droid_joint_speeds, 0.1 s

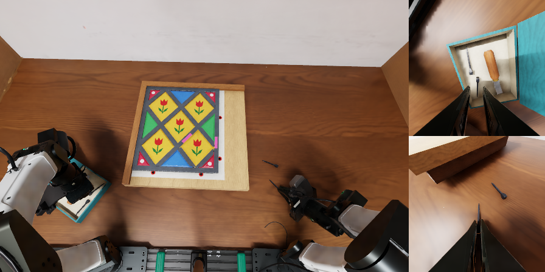R joints -45 89 18 -17 -56 -87, 206 -267 14, 61 56 -56, 67 -74 -1, 6. L joints 23 84 47 -57 -6 -110, 185 359 61, -10 10 -99, 71 71 0, 20. Camera 48 -1 751, 43 -1 -90, 1 -100 2

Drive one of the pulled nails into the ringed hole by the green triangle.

[0.07, -0.89, -0.17, -0.21, 0.06, 0.08, 1.00, 0.00, 0.00, 0.00, 0.00, 0.00, 0.00, 0.78]
